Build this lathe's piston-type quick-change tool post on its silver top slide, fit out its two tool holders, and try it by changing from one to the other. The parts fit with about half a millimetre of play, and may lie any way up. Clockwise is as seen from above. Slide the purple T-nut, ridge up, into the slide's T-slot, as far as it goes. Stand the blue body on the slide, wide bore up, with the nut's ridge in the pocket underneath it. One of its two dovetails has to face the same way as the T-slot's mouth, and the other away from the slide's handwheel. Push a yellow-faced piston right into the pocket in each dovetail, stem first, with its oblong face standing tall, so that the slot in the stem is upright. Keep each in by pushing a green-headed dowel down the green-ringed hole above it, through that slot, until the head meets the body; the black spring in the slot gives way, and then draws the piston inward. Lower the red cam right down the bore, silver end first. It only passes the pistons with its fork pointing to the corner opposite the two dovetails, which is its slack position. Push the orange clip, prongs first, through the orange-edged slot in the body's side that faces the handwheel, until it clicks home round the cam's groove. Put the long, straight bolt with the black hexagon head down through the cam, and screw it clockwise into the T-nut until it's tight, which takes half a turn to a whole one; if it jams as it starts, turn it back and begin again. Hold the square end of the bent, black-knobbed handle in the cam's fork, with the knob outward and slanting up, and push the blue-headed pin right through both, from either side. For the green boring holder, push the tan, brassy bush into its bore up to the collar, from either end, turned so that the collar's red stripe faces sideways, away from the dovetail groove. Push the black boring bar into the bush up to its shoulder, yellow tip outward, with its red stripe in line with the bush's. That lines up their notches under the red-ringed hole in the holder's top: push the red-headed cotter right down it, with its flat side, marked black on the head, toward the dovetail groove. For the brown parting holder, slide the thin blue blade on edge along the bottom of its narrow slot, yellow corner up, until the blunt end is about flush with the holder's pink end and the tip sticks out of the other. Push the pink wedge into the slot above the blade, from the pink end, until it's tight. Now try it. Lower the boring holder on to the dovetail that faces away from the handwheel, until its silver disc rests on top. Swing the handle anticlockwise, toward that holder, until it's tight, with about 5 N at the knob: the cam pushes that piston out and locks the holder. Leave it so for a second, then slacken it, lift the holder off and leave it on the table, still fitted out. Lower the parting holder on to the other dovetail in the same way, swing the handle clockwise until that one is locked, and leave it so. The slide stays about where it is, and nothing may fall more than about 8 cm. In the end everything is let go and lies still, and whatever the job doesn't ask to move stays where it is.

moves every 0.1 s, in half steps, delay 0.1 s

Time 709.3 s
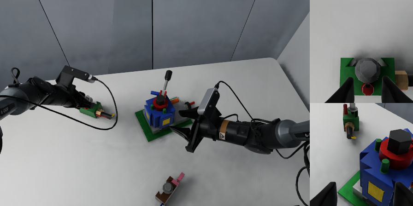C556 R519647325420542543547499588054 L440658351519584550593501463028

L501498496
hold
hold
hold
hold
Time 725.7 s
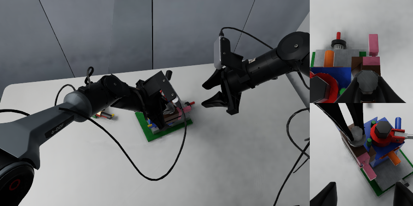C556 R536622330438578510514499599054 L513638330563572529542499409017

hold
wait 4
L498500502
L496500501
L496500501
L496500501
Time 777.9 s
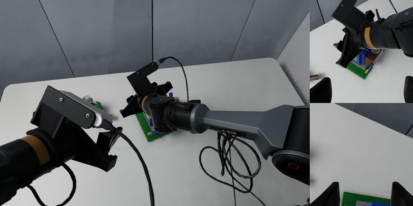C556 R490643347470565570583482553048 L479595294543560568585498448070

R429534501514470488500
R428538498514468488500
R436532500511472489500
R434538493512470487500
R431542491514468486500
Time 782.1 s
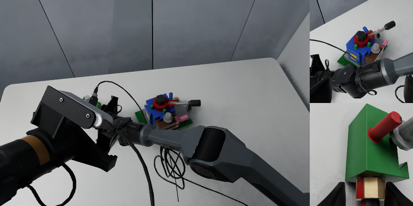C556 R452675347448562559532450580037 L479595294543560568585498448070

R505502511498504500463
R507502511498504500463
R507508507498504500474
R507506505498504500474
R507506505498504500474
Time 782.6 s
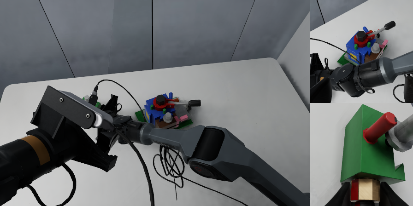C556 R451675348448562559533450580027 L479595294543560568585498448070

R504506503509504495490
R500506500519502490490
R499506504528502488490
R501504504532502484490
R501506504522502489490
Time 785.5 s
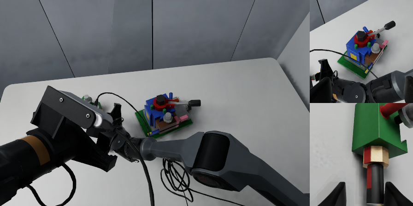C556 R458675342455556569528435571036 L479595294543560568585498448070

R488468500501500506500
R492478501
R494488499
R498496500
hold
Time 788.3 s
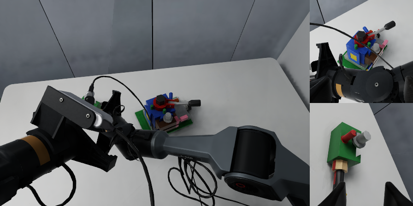C556 R461648335454555570530435570036 L479595294543560568585498448070

hold
hold
hold
hold
hold
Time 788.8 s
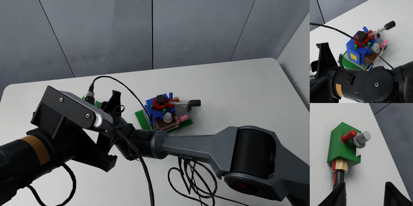C556 R461648335454555570530435570036 L479595294543560568585498448070

hold
hold
hold
hold
hold
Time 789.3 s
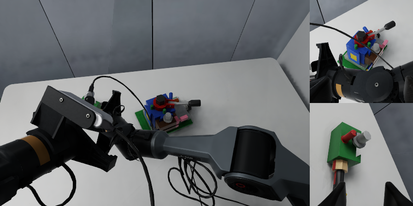C556 R461648335454555570530435570036 L479595294543560568585498448070

done
